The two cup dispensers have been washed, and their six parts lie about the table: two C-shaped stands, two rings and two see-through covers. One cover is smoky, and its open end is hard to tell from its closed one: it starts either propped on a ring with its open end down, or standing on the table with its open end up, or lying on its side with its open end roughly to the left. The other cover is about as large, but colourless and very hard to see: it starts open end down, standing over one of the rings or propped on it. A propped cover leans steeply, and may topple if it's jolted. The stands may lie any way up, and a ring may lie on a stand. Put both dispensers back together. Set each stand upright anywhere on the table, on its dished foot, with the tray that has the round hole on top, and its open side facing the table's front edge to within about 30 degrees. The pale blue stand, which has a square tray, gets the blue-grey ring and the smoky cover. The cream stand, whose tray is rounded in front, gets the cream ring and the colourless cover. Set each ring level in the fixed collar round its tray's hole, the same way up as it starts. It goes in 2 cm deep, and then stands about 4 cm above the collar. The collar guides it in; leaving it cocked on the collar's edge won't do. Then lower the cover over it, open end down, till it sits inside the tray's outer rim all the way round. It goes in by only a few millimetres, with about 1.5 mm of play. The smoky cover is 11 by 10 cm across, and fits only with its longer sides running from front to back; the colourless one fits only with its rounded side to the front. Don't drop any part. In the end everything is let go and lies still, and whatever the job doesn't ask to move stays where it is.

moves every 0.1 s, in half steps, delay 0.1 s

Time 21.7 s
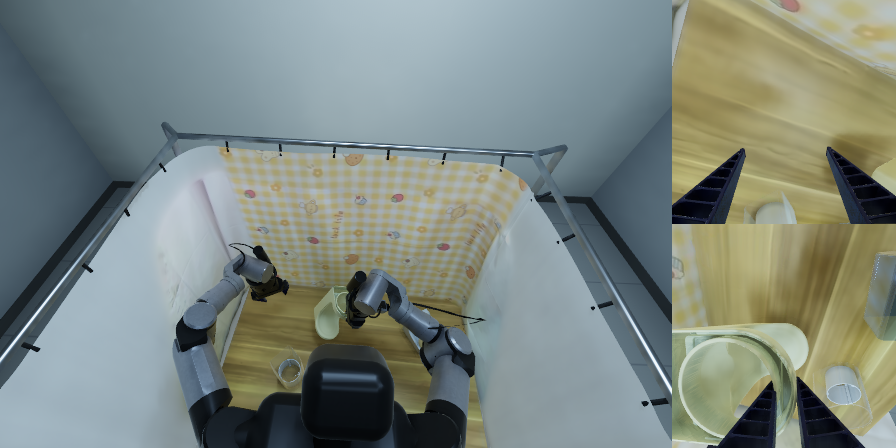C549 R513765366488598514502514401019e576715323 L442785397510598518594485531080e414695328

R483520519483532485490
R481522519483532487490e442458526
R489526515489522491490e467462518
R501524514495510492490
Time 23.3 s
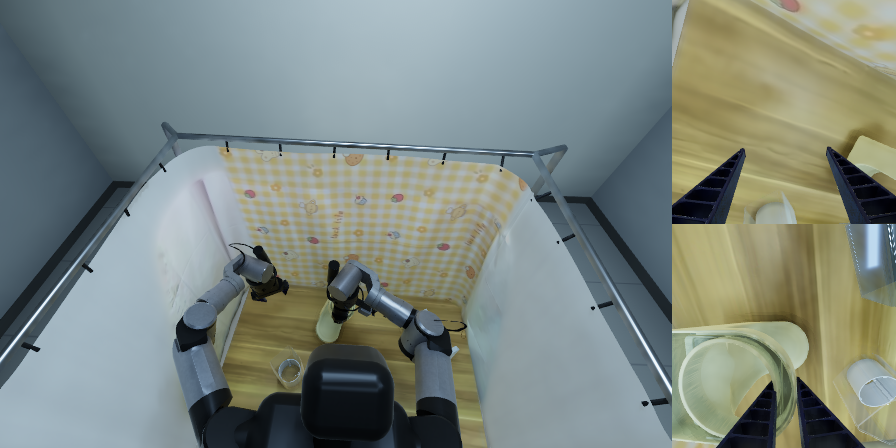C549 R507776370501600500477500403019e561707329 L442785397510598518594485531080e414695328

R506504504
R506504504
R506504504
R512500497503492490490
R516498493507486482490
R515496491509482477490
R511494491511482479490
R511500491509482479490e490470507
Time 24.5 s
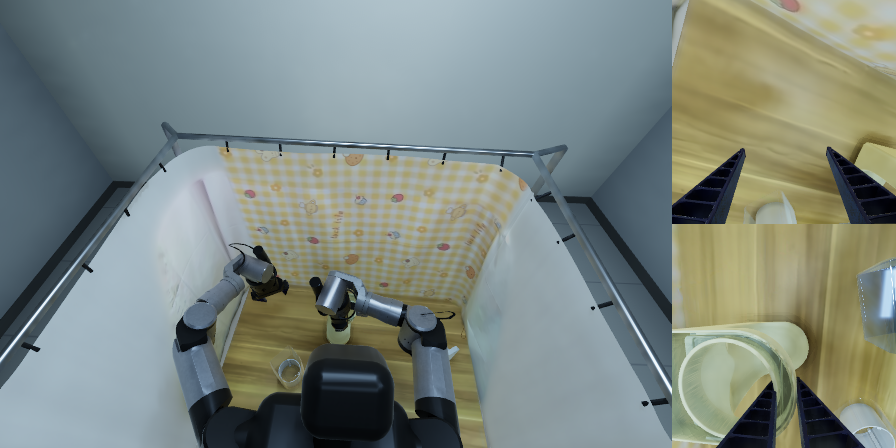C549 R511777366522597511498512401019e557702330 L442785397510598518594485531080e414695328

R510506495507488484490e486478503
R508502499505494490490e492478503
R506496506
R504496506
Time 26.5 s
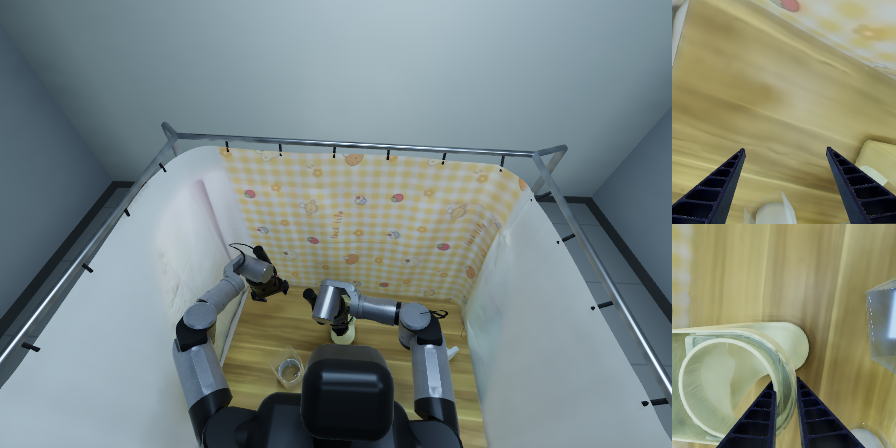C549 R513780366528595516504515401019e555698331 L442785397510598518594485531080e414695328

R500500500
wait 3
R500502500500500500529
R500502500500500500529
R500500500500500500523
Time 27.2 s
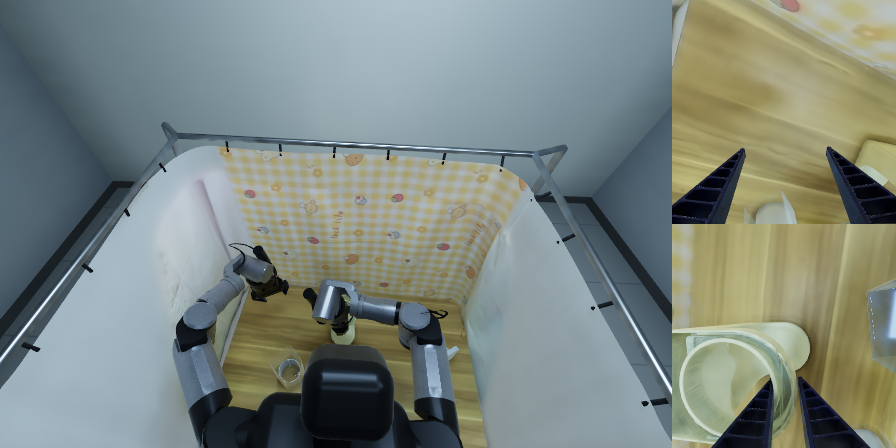C549 R513780366528595516504515401044e555698331 L442785397510598518594485531080e414695328

R500500500500500500505
hold
hold
hold
R493466492500500500540
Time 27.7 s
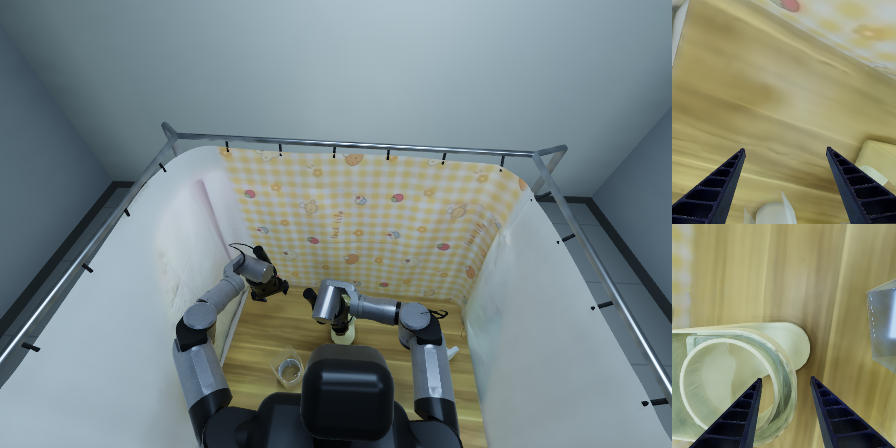C549 R513780366528595516504515401046e556697331 L442785397510598518594485531080e414695328

R489432487500502500540
R517440483498508500540
R551466481494514500523
R555480482494514498511e542470497
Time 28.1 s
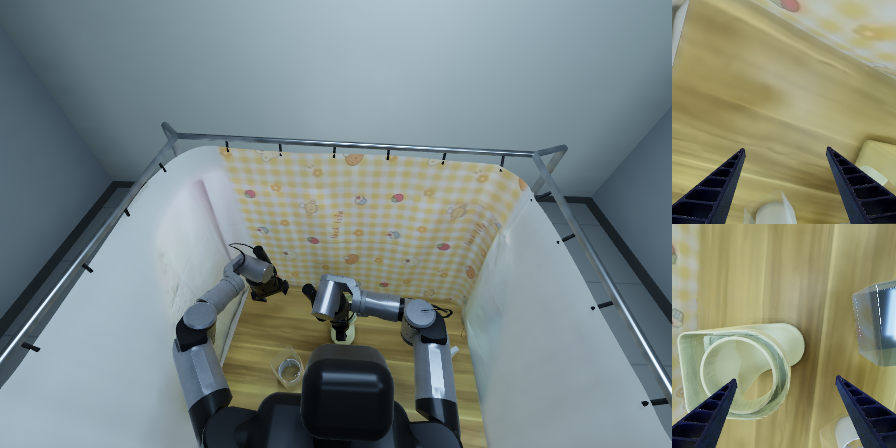C549 R518769362529595511496512401102e560692331 L442785397510598518594485531080e414695328

R553498484494514498500e540474495
R563508490494514498500
R571514487494516500500
R567516488494516500500
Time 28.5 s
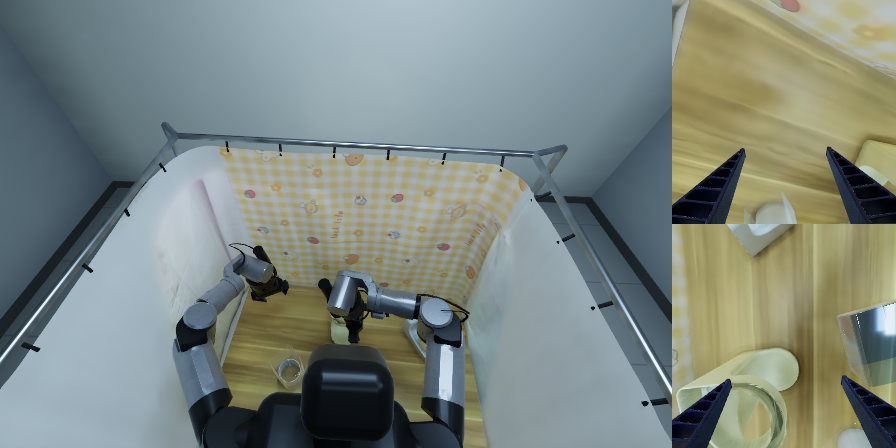C549 R531770360530595504486508401103e571690329 L442785397510598518594485531080e414695328

R567516490494516500500
R570516491494516500500
R570514493494516502500e549490483
R570514497496514502500e549488481
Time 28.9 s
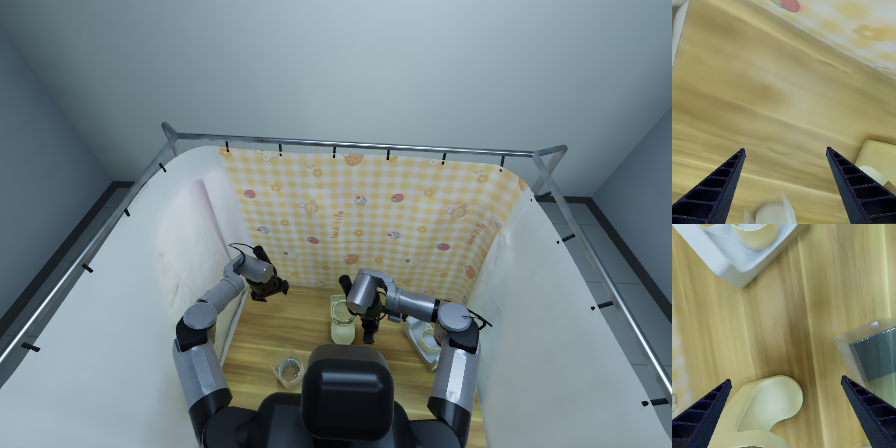C549 R546773359529596497474505404103e581690326 L442785397510598518594485531080e414695328

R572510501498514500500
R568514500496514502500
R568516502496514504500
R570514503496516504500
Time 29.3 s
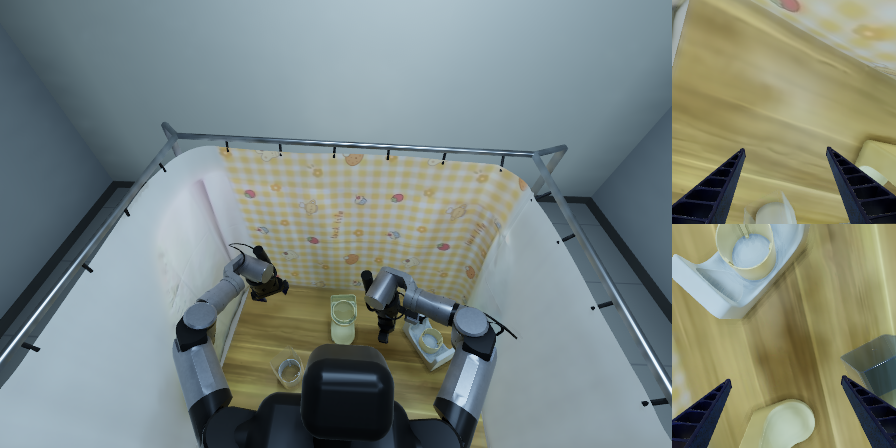C549 R560776360527596492465502406103e590689322 L442785397510598518594485531080e414695328

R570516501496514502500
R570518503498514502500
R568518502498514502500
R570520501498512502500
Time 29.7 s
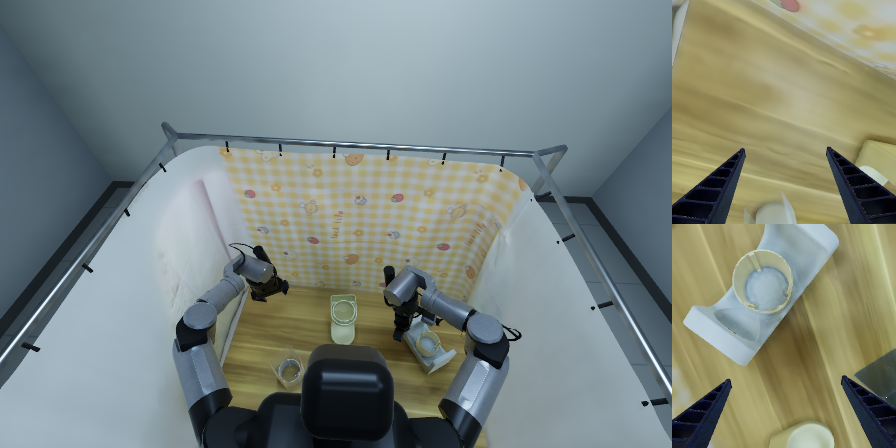C549 R573778361525596489457501410103e596690318 L442785397510598518594485531080e414695328

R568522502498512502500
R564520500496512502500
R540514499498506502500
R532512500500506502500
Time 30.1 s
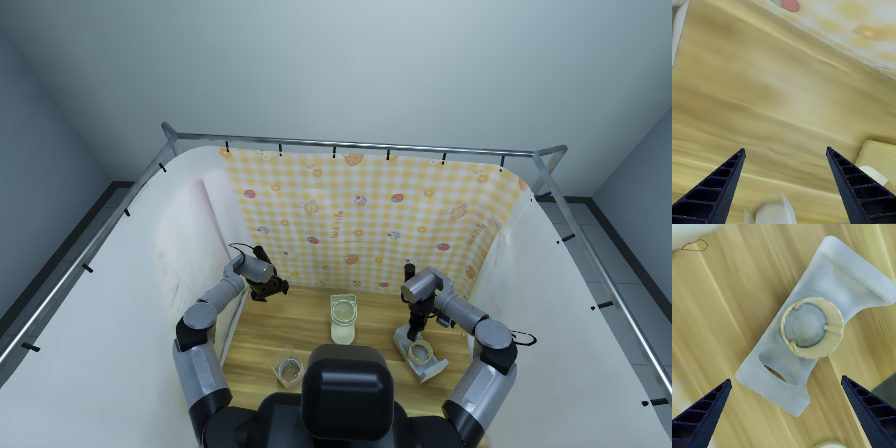C549 R585782361522597486451499413103e600691315 L442785397510598518594485531080e414695328

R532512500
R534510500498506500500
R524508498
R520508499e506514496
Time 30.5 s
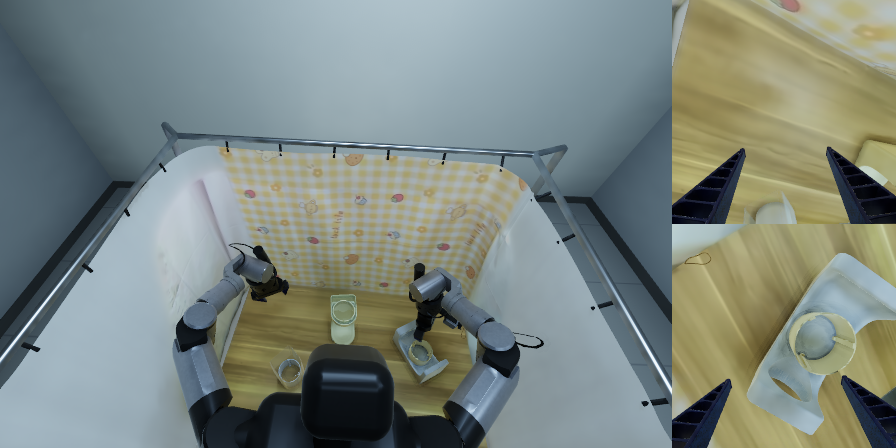C549 R591784362521597485449498414103e602693314 L442785397510598518594485531080e414695328

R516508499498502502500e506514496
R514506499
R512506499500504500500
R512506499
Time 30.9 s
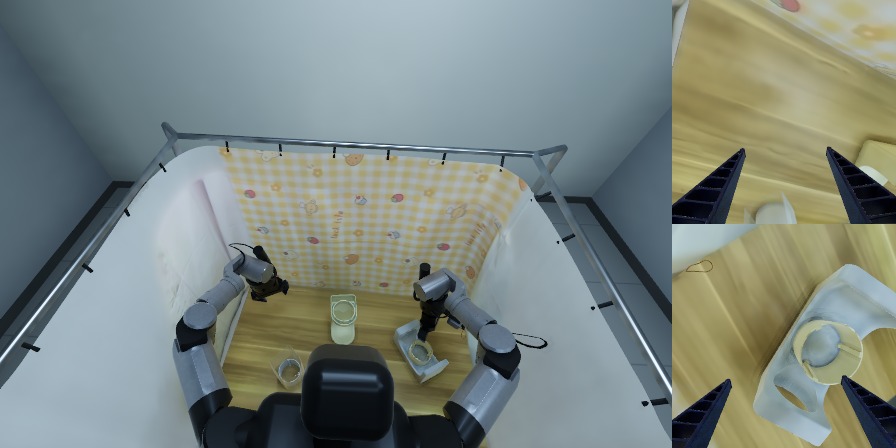C549 R594785362520597484447497415103e602694313 L442785397510598518594485531080e414695328

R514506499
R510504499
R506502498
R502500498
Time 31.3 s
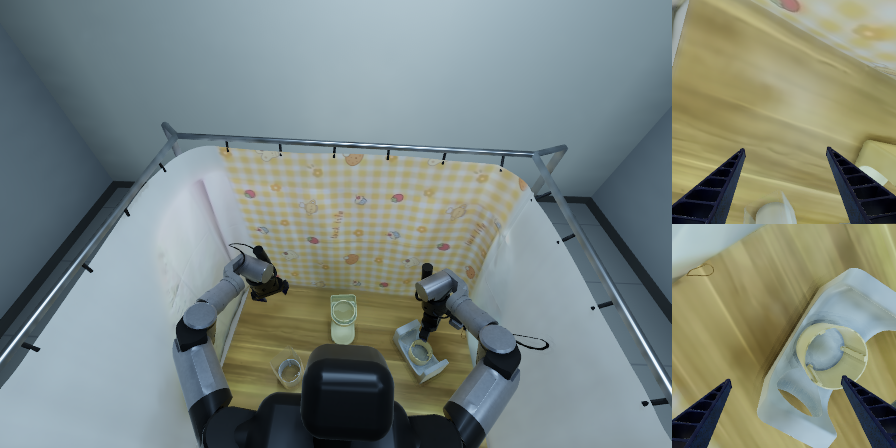C549 R595785362520597484447498415103e602694313 L442785397510598518594485531080e414695328

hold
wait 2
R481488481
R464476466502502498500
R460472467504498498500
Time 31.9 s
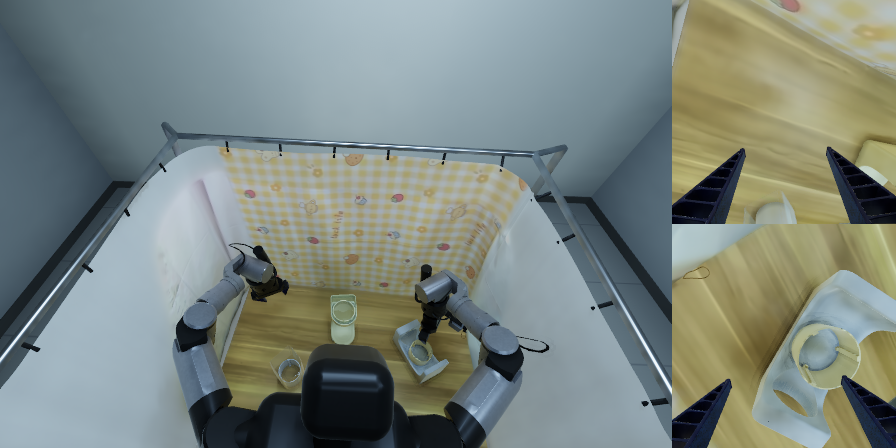C549 R592783358521597484445498416103e604693311 L442785397510598518594485531080e414695328

R475482482
R481500485502498498500
R481512483
R481516481
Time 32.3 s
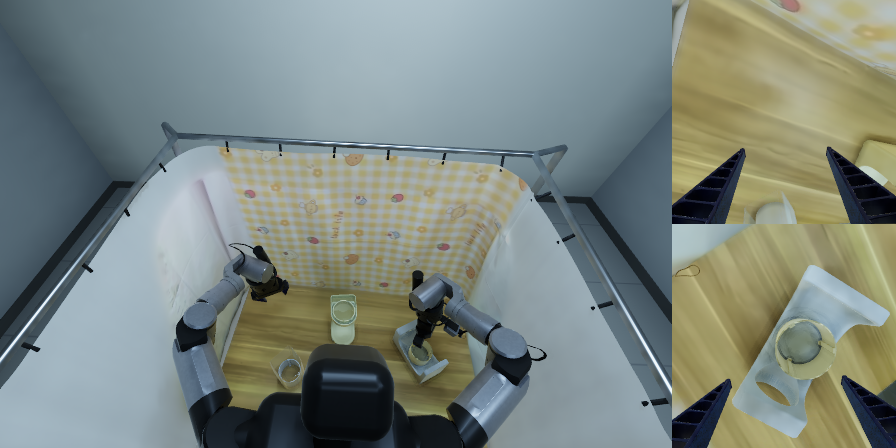C549 R587782354522597486447501415103e606691309 L442785397510598518594485531080e414695328

R487514485502500498500
R489510489
R489508489
R491508491
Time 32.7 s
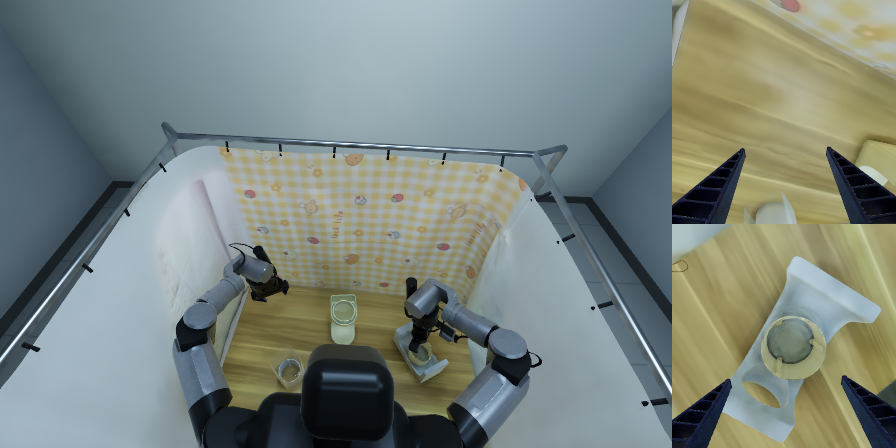C549 R584785352523596487447502415103e606692309 L442785397510598518594485531080e414695328

R491508491
R491508491
R491508493
R496504496
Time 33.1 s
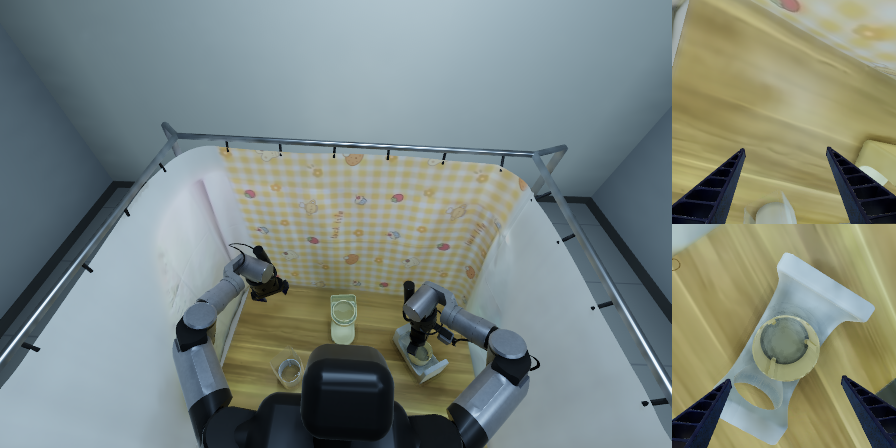C549 R583786350523596487446502416103e606692309 L442785397510598518594485531080e414695328

hold
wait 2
R506524496502500498500
R514544493
R509534489
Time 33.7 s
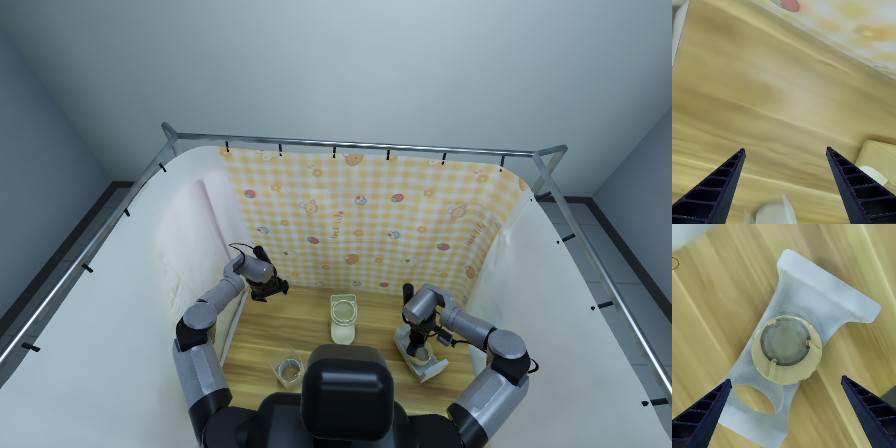C549 R584791349524596488447503415103e606693309 L442785397510598518594485531080e414695328

R508528495
R508532497
R510528493
R508522497
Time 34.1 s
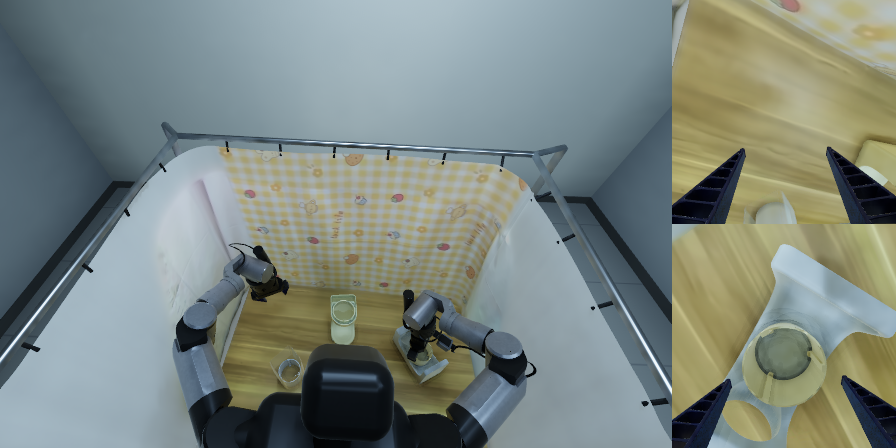C549 R586797348524596488447503416103e606697308 L442785397510598518594485531080e414695328

R506520500
R506520498
R506516498
R504510498
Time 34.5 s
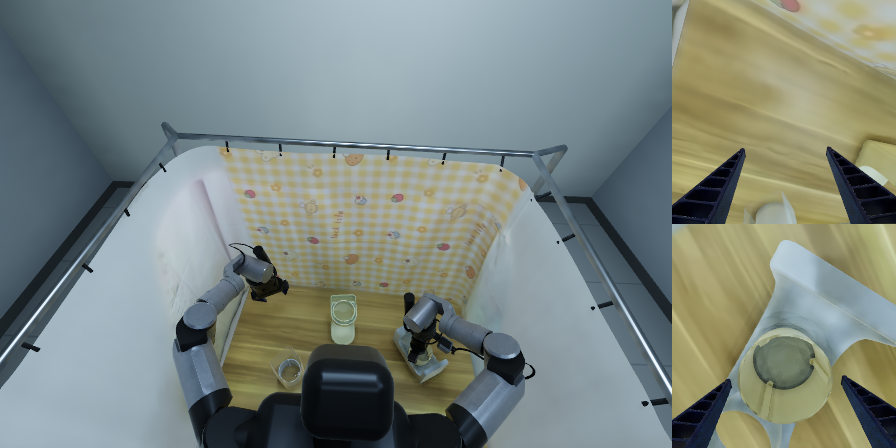C549 R586800348524596488446503416103e606698308 L442785397510598518594485531080e414695328

R502510500
R502512500
R504514498
R504510498
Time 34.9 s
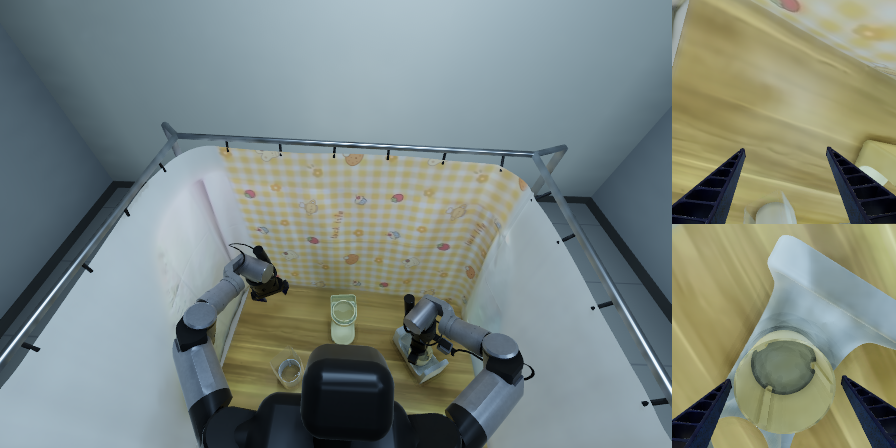C549 R587802348524596488446503416103e606699308 L442785397510598518594485531080e414695328

R502504500500500500460
R502500502502500500460
R500500502500500500474
R500500500500500500481
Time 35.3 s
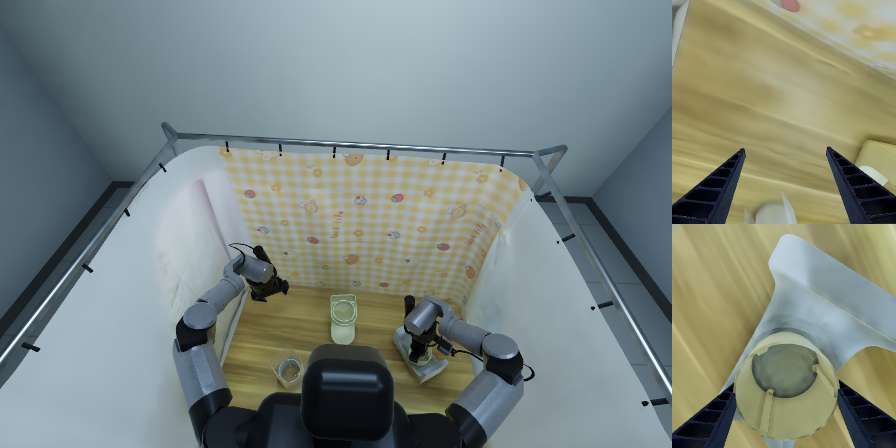C549 R587803348524596488447503416082e606699308 L442785397510598518594485531080e414695328

R500500500500500500481
R500500500500500500481
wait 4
R498466502
R496430506502498500490
R482414529506488500490
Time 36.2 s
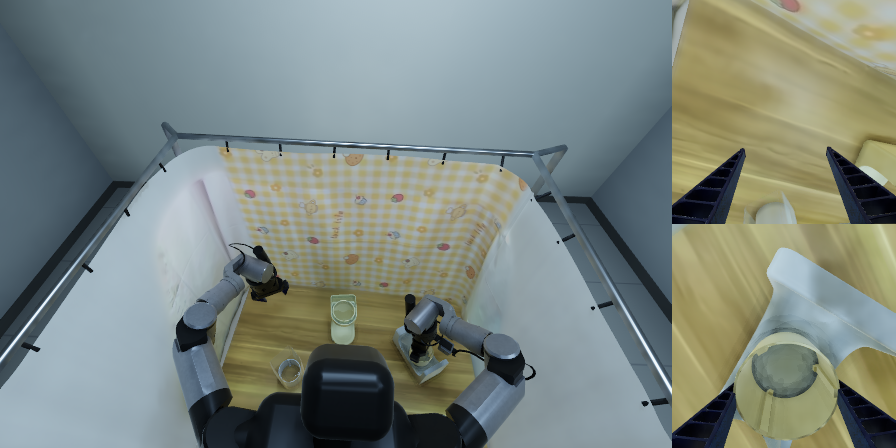C549 R587794348525596489448504415082e606696308 L442785397510598518594485531080e414695328

R471420542506480502490
R463440553508476501490
R462456557510476499490
R461464555508476499490
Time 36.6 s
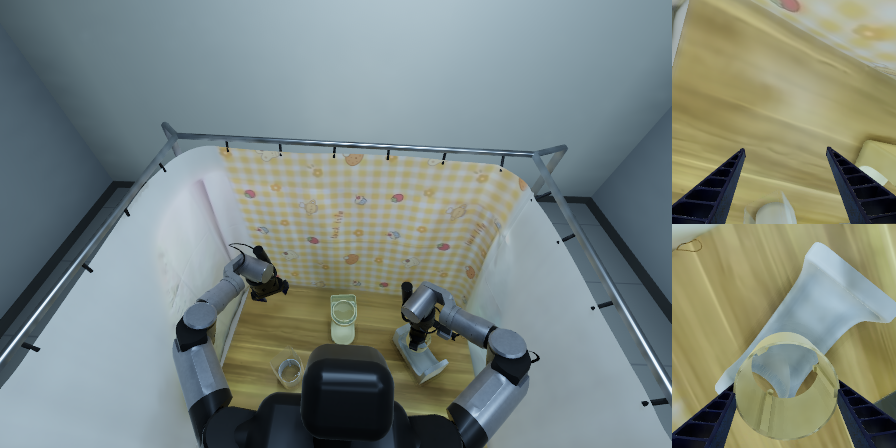C549 R580783358526597498463508407082e604691311 L442785397510598518594485531080e414695328

R460464555510476499490e479504521
R457466553510474499490e477504520
R459472545506476502490
R453462543508472497490
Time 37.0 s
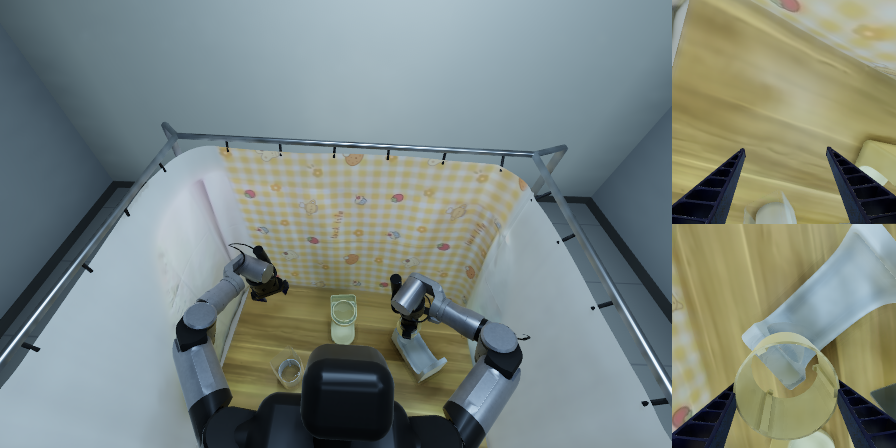C549 R571776368526596508481513403082e599690315 L442785397510598518594485531080e414695328

R441452544510466495490
R426446535508462497490
R425444525506462496490
R423442519506462494490
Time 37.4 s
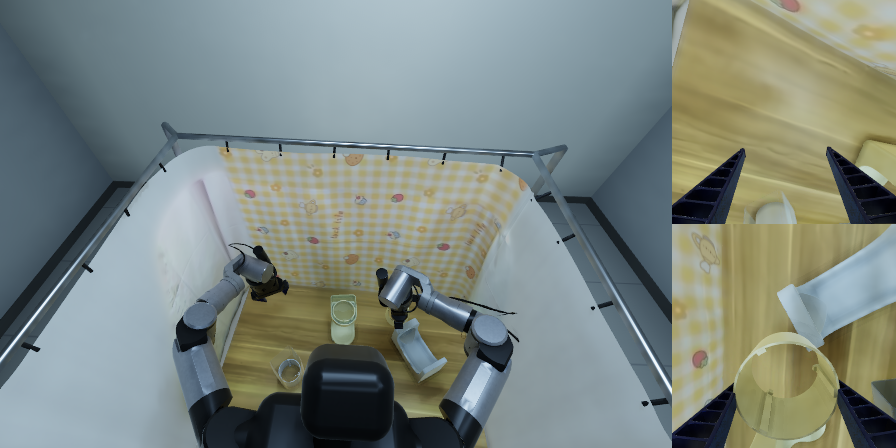C549 R557766375525595520508518402082e593687320 L442785397510598518594485531080e414695328

R421442515508462495490
R427450513506466496490e465488518
R435458510502468496490e461492519
R449468509500476498490
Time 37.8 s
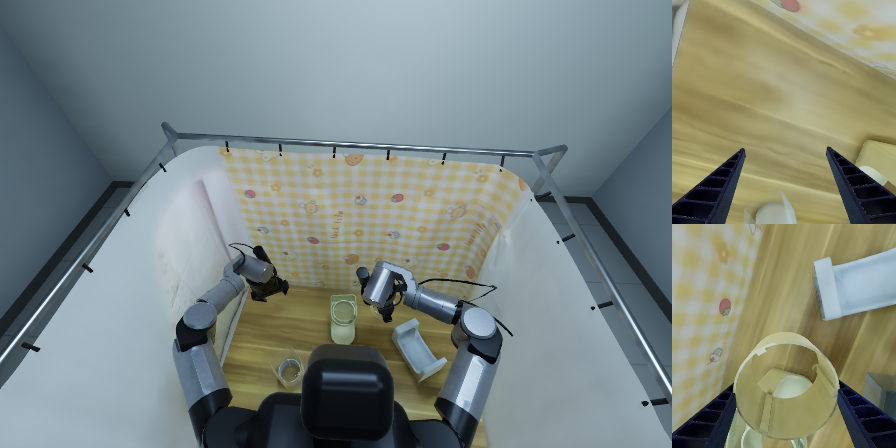C549 R543757377522594528532520407082e585685324 L442785397510598518594485531080e414695328

R449476509498476496490
R436480508496472494490
R448484505496478498490
R450492505492478497490
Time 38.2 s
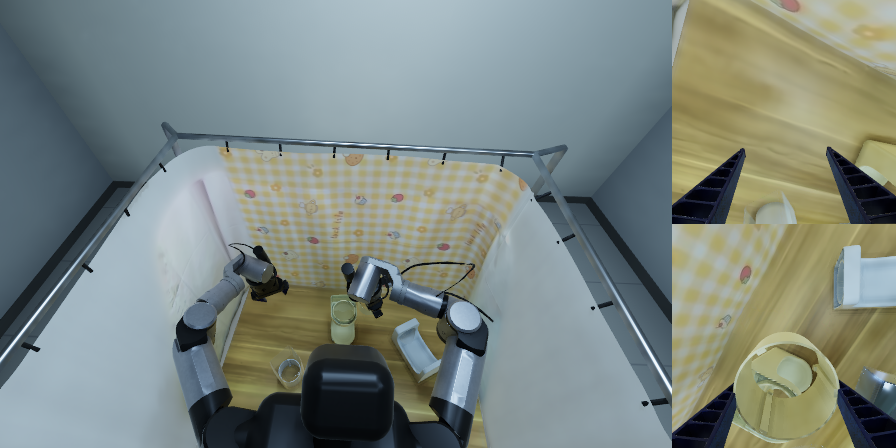C549 R533754378520594528547516413082e577684327 L442785397510598518594485531080e414695328

R438500504486474495490
R452500503490482499490
R460502505492484499490
R452506503490478497490e442494508
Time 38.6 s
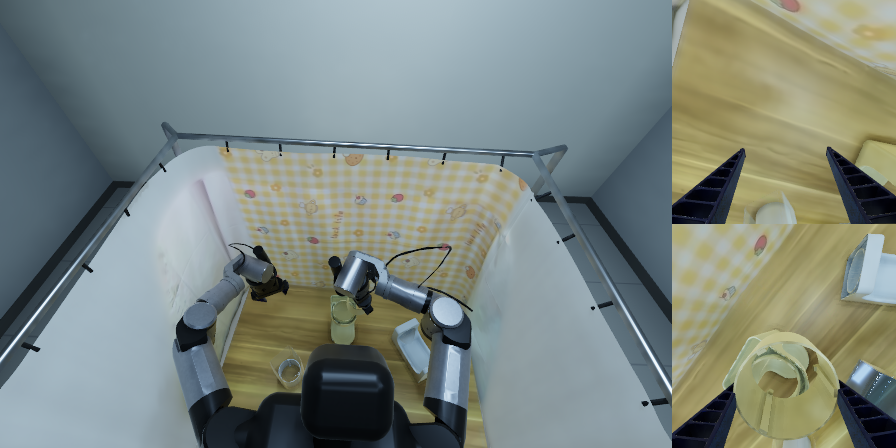C549 R521755378518596523563507422082e566683330 L442785397510598518594485531080e414695328

R450508501490480497490e438492506
R478502505496492496490
R486510503498496498490
R486518503496494500490
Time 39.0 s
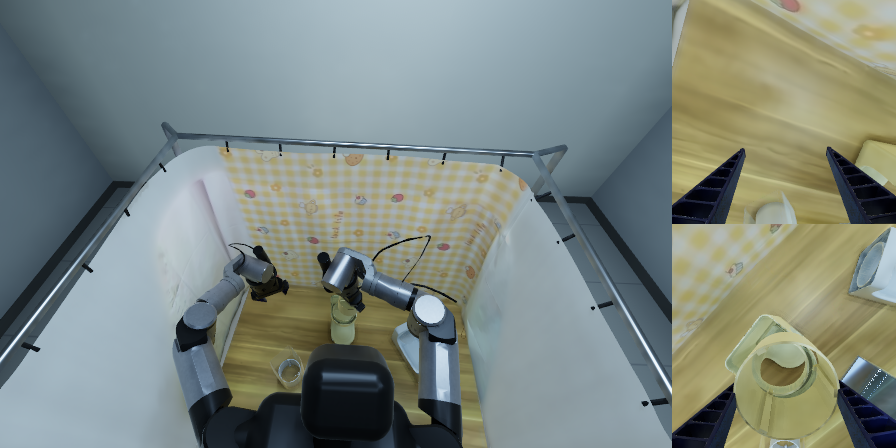C549 R516757379518596520569503427082e558684331 L442785397510598518594485531080e414695328

R484520501496494500490
R490516501498496498490
R490514499498496498490
R492512501498496500490
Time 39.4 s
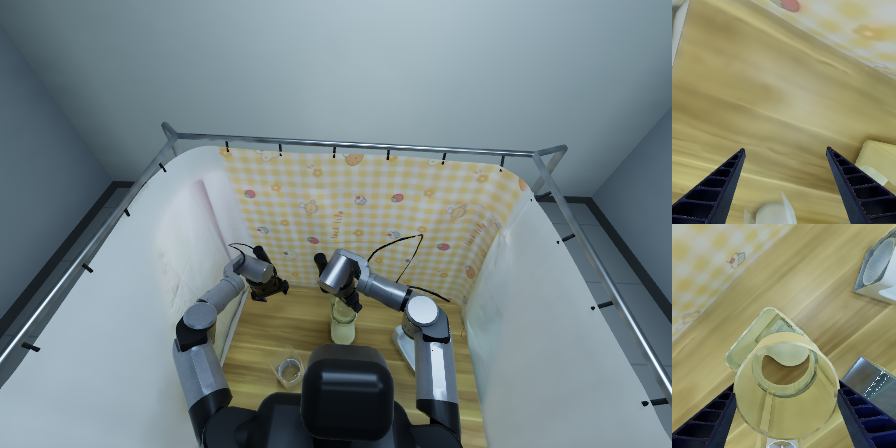C549 R513760379518597519571501430082e555686331 L442785397510598518594485531080e414695328

R492512501498496500490
R492512501
R492510501498496500490
R496506502
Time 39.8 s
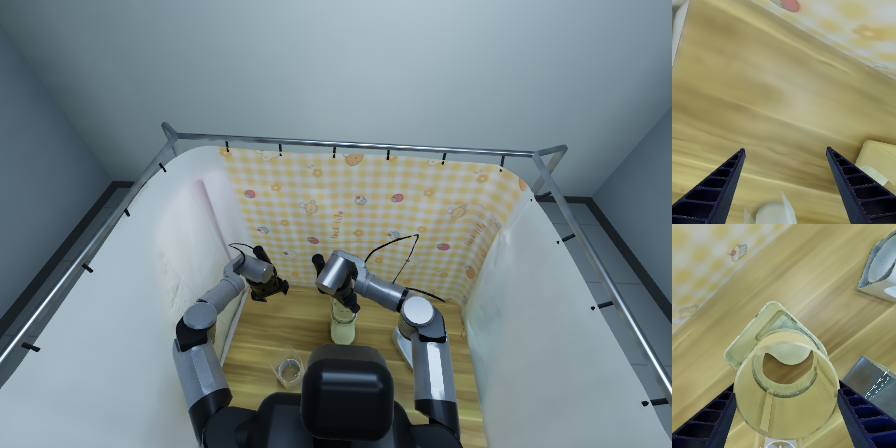C549 R512762379517597518573500431082e554687331 L442785397510598518594485531080e414695328

hold
hold
hold
R500506498
R500512498500500498490
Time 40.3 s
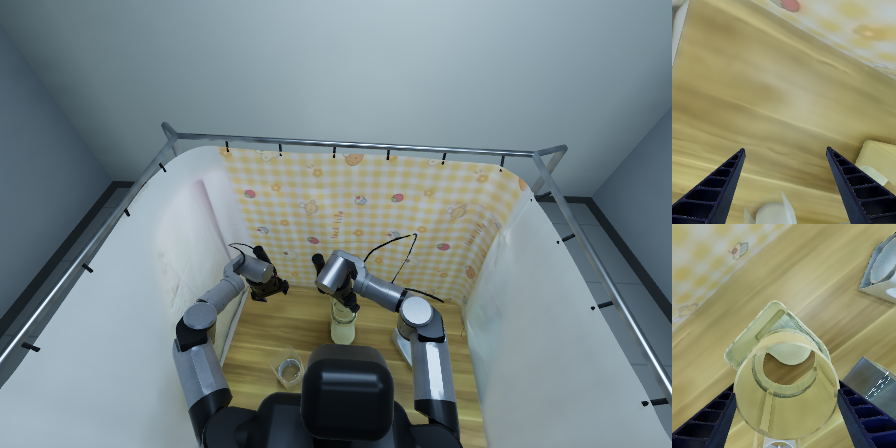C549 R512763379517597518573500431082e553687331 L442785397510598518594485531080e414695328

R502508498
R500508500
R502512502
R502512500
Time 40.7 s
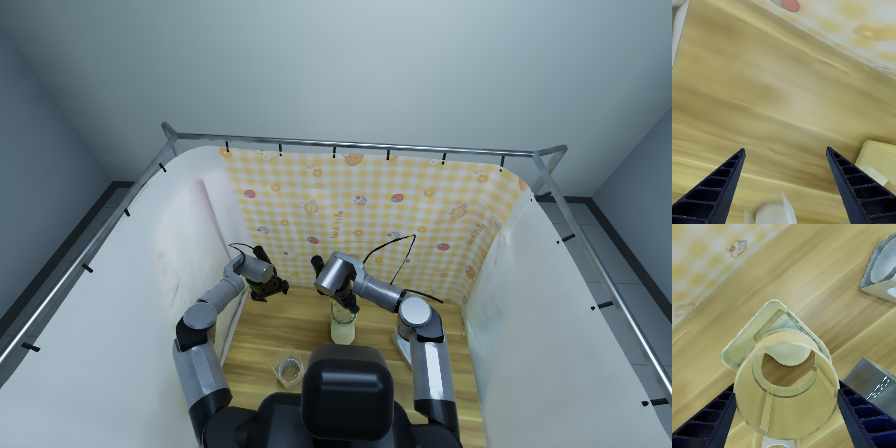C549 R512765379518597518573499432082e553688331 L442785397510598518594485531080e414695328

R500510500
R498512500
R500512500
R502512500
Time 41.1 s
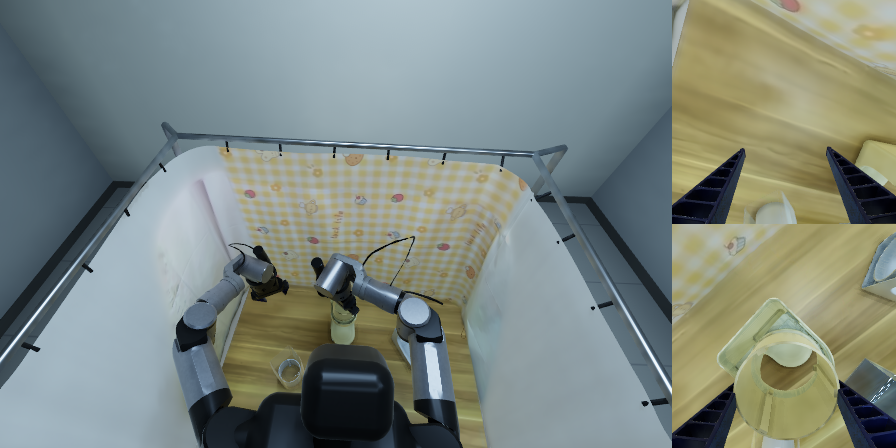C549 R512767379518597518573499432082e553690331 L442785397510598518594485531080e414695328

R500512500
R500510500
R500510500
R500514502
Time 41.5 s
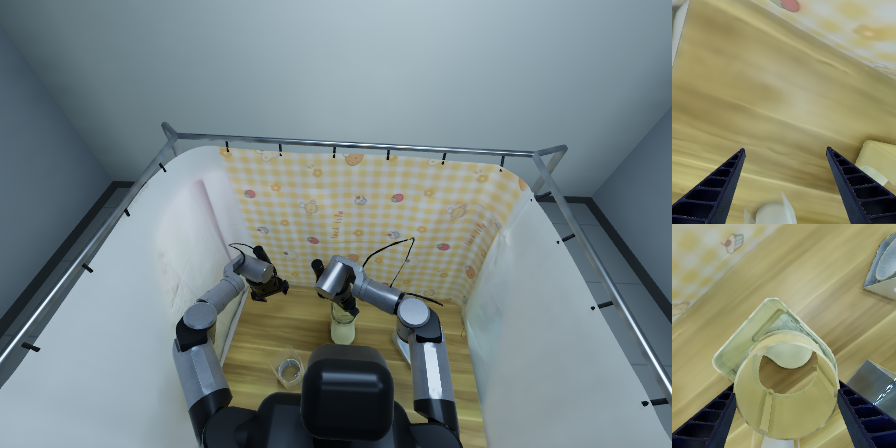C549 R512769379518597518573499432082e553691331 L442785397510598518594485531080e414695328

R500512500
R500504500
hold
hold
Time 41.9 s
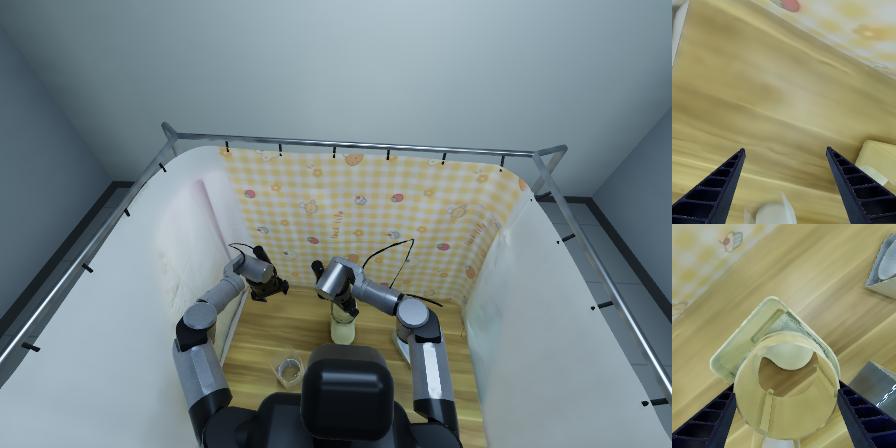C549 R512771379518597518573499432082e552691331 L442785397510598518594485531080e414695328

hold
R500502500500500498522
R500502500500500498522
R502500500500500500517
hold
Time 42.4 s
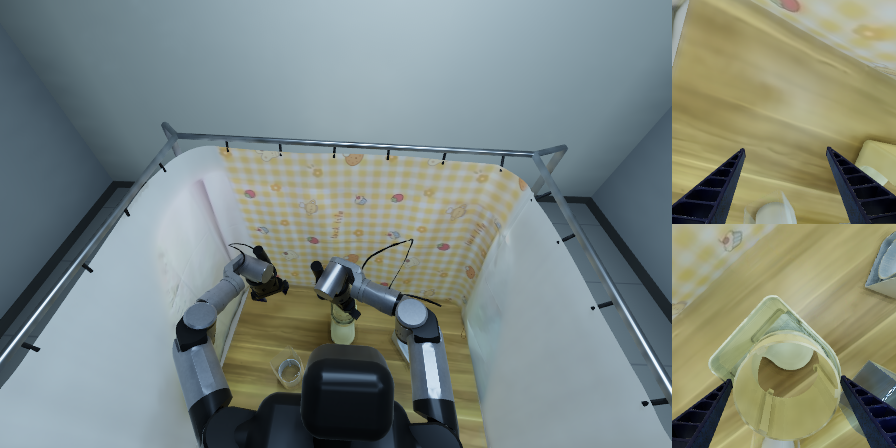C549 R512771379518597518573499432102e552691331 L442785397510598518594485531080e414695328

hold
hold
hold
R512468507502502496500
R527434512505504492500
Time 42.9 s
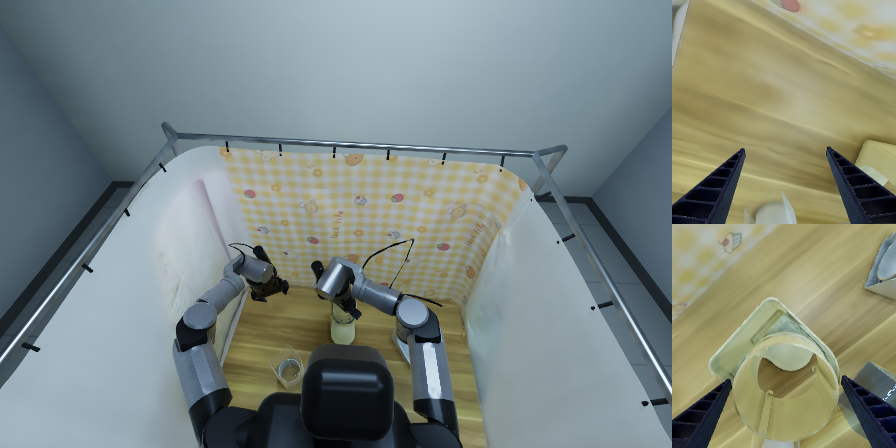C549 R514767379521596518572498431103e554690331 L442785397510598518594485531080e414695328

R548450523511506491500
R562488522511506491500
R570508521509508491500
R541506511506504496500
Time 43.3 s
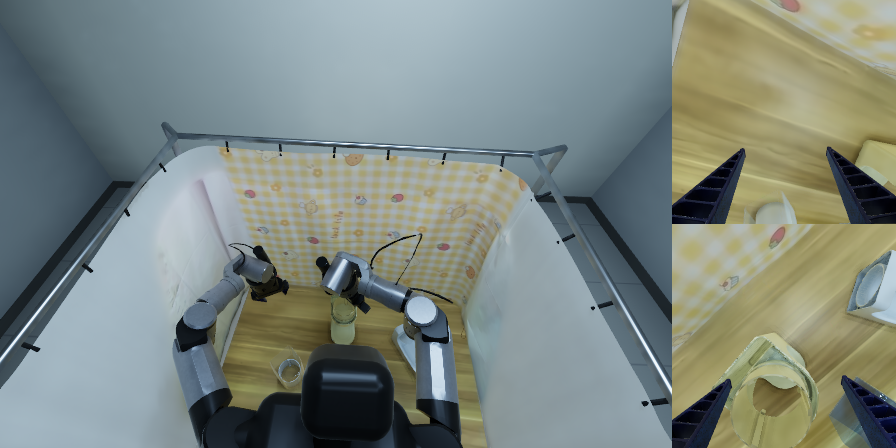C549 R525763384527593524569499427103e559687331 L442785397510598518594485531080e414695328

R542512501506506498500
R556520498510508497500
R572526497510510495500
R540518495504504498500
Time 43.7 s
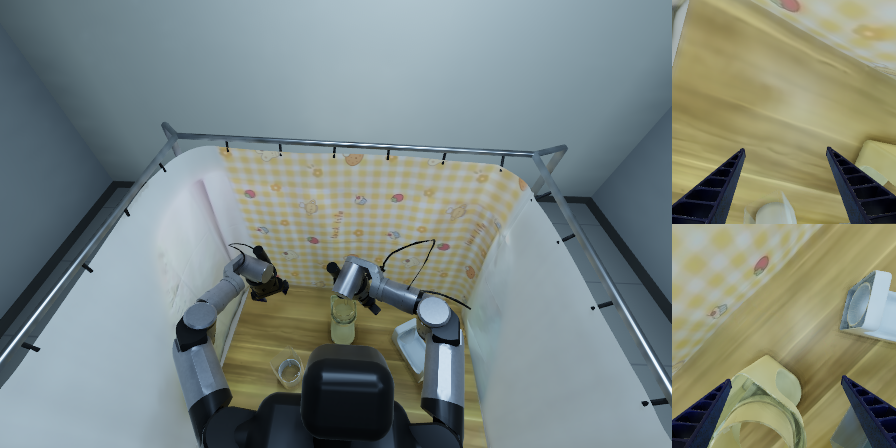C549 R536766384530591528564503423103e567687330 L442785397510598518594485531080e414695328

R537520484502506498500
R548524475506510500500
R562530468506512498500
R537520478502506498500
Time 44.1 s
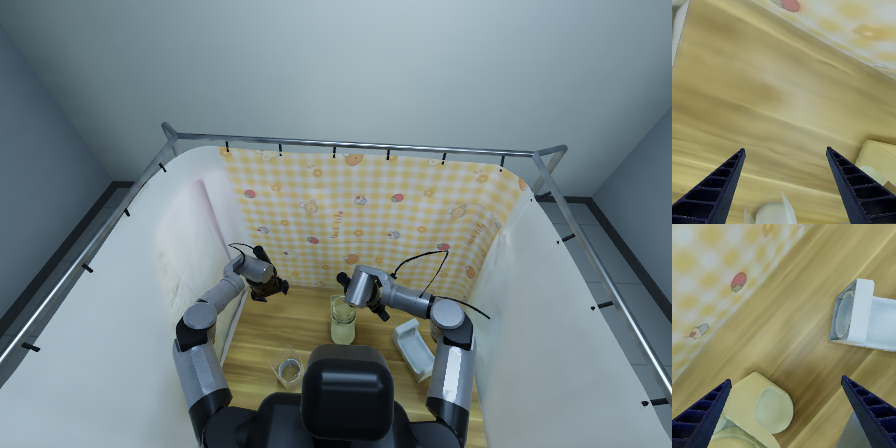C549 R546771379534589529558505419103e576688328 L442785397510598518594485531080e414695328

R532520472500506496467
R544522465500512496467
R551526459500512494480
R534516472500508496500e523516490
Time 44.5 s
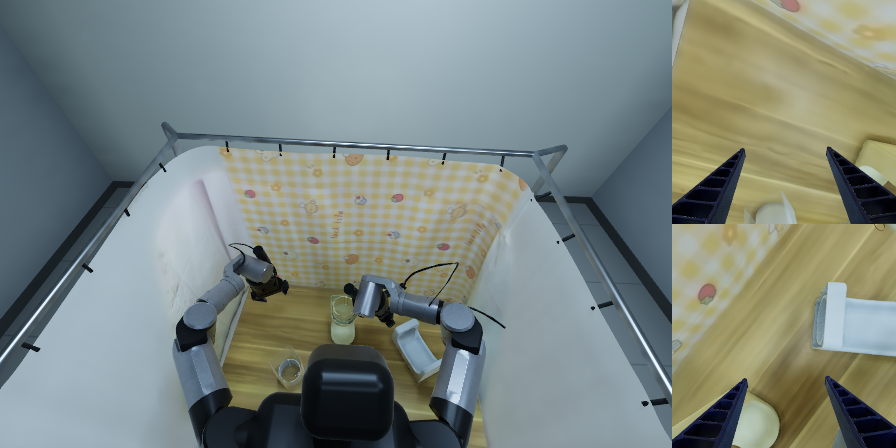C549 R554776373539588527552503415071e582690326 L442785397510598518594485531080e414695328

R526514474498506496500e516514493
R524514474500508496500
R525512476500508496500
R521510481498506496500
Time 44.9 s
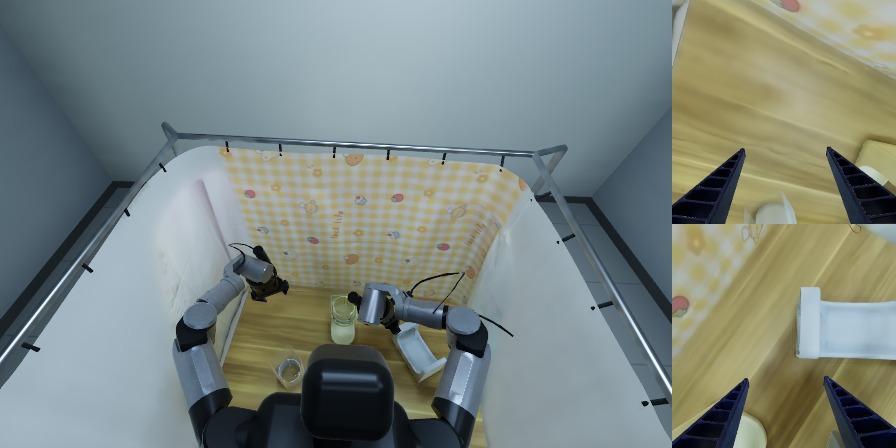C549 R558778369542587525548502412071e585691325 L442785397510598518594485531080e414695328

R517508485
R513508487498504498500
R513506489
R513504489500504498500
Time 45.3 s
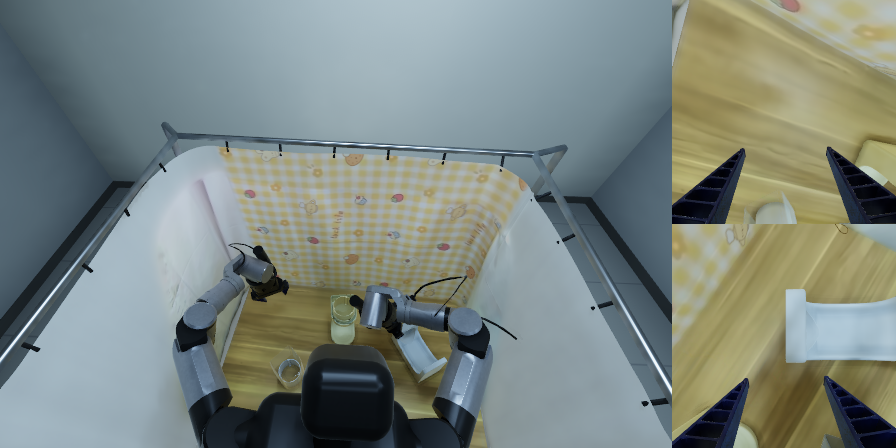C549 R561779367543587523546501411071e586692324 L442785397510598518594485531080e414695328

R511506487
R511506489500504498500
R510504493e498490500
R504500498e496490502
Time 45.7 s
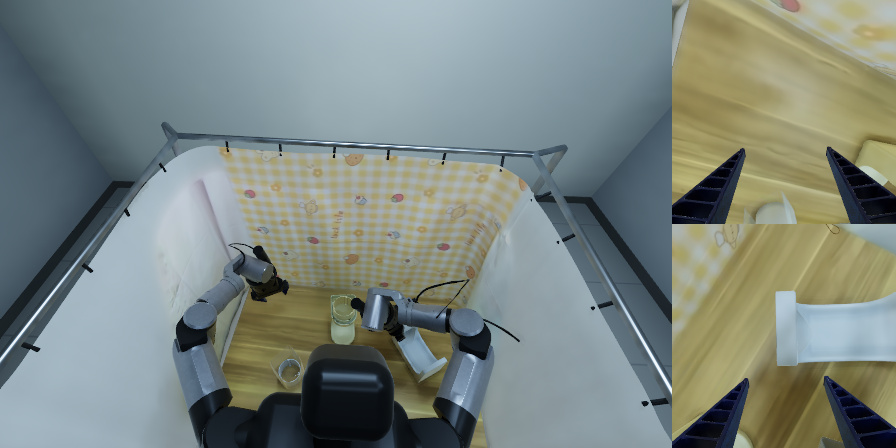C549 R563781364545587522543500410071e587692324 L442785397510598518594485531080e414695328

R502498500
hold
hold
R512520505
R523542511
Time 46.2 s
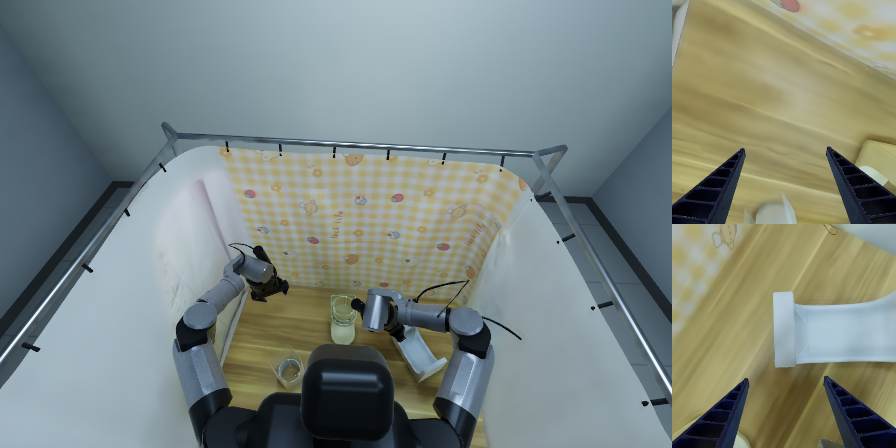C549 R563781365545587522544501410071e587692323 L442785397510598518594485531080e414695328

R529550508
R523544509
R518532507
R516526505
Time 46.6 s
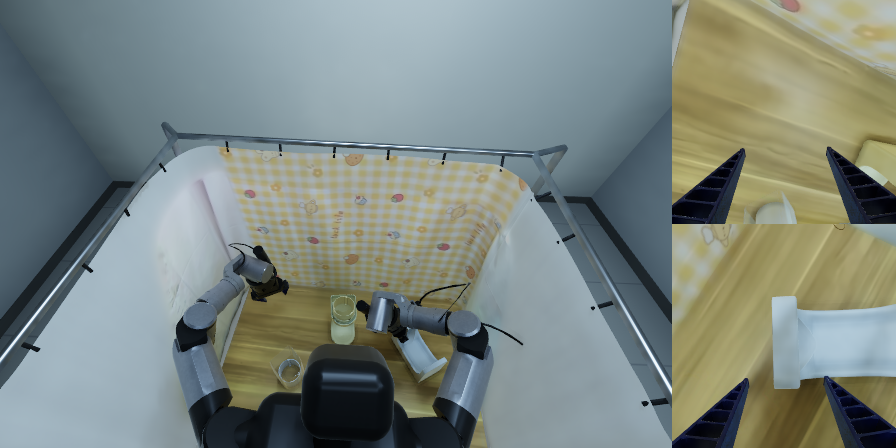C549 R568790367545587522543500410071e588696323 L442785397510598518594485531080e414695328

R512524503
R510522503
R508518503
R508512501
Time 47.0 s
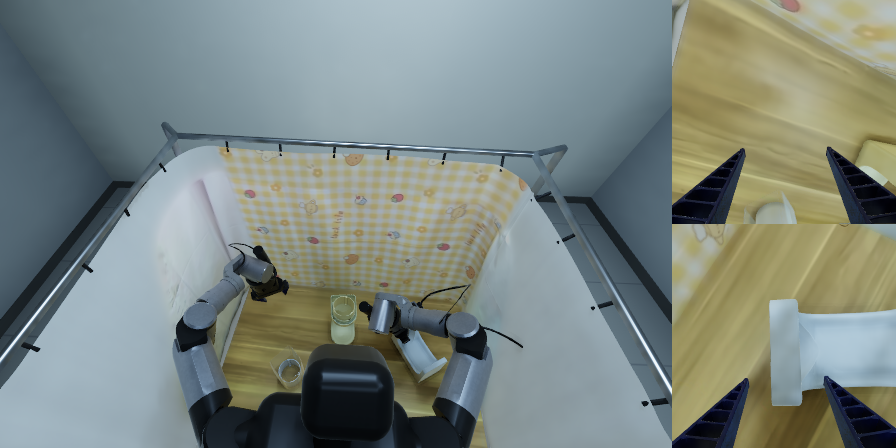C549 R570794368545587522543500410071e588698323 L442785397510598518594485531080e414695328

R506510502
R506512502
R508514501498498500500
R508514501
